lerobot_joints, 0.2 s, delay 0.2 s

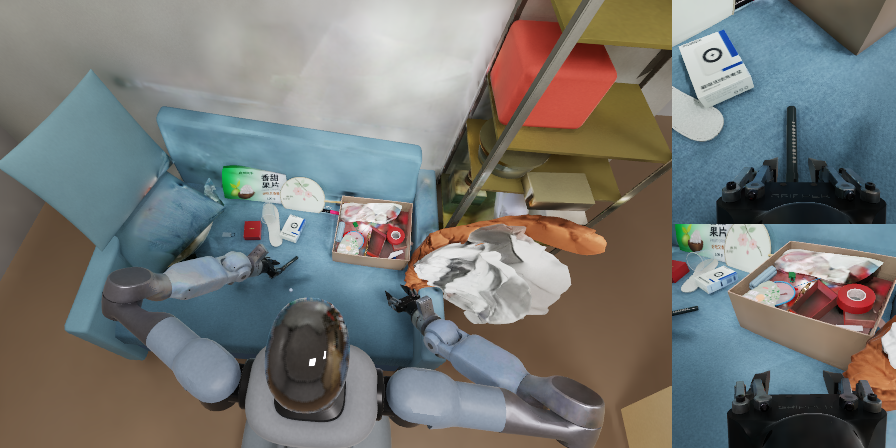R joints 22 -2 -97 129 69 -2 16, 396 -235 162, 69 37 -62, 47 -88 0, 60. L joints -20 -32 89 -97 -76 20 -2, 503 202 37, 41 -35 -84, -70 -71 -4, 34. Camera -105 -42 1425, 51 2 -86, 8 -100 2
{"right_j1.pos": 22.5, "right_j2.pos": -2.3, "right_j3.pos": -96.6, "right_j4.pos": 128.5, "right_j5.pos": 69.2, "right_j6.pos": -2.3, "right_j7.pos": 15.5, "right_grip.pos": 58, "left_j1.pos": -19.8, "left_j2.pos": -31.9, "left_j3.pos": 88.7, "left_j4.pos": -96.7, "left_j5.pos": -76.2, "left_j6.pos": 19.7, "left_j7.pos": -2.2, "left_grip.pos": 32}

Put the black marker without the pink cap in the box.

{"right_j1.pos": 22.5, "right_j2.pos": -2.3, "right_j3.pos": -96.6, "right_j4.pos": 128.5, "right_j5.pos": 69.2, "right_j6.pos": -2.3, "right_j7.pos": 15.5, "right_grip.pos": 58, "left_j1.pos": -18.2, "left_j2.pos": -34.3, "left_j3.pos": 88.7, "left_j4.pos": -94.1, "left_j5.pos": -76.7, "left_j6.pos": 18.6, "left_j7.pos": -2.5, "left_grip.pos": 33}
